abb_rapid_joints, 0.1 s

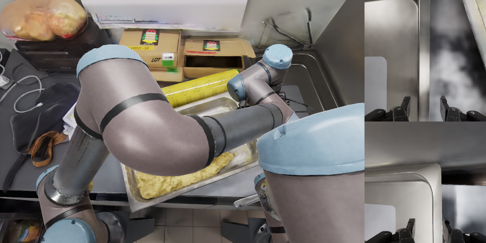R joints 13 -108 147 -136 -68 192, 296 -535 108, 39 -2 -92, -92 -6 -39, 44. L joints 32 -48 79 -131 -96 -61, 499 -304 52, 2 -21 -98, -6 98 -21, 47. Camera 81 2 769, 43 4 -90, 4 -100 -3
T_ROB_R: MoveAbsJ [12.9,-107.7,146.7,-136.2,-68.0,192.0], vmax, fine, tool0;
T_ROB_R: g_MoveTo 43.7;
T_ROB_L: MoveAbsJ [32.2,-47.8,78.5,-131.0,-95.8,-61.4], vmax, fine, tool0;
T_ROB_L: g_MoveTo 46.7;

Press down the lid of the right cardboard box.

T_ROB_R: MoveAbsJ [13.7,-107.8,146.0,-135.7,-68.1,192.7], vmax, fine, tool0;
T_ROB_R: g_MoveTo 44.0;
T_ROB_L: MoveAbsJ [32.3,-48.3,78.5,-130.4,-95.9,-61.4], vmax, fine, tool0;
T_ROB_L: g_MoveTo 46.3;
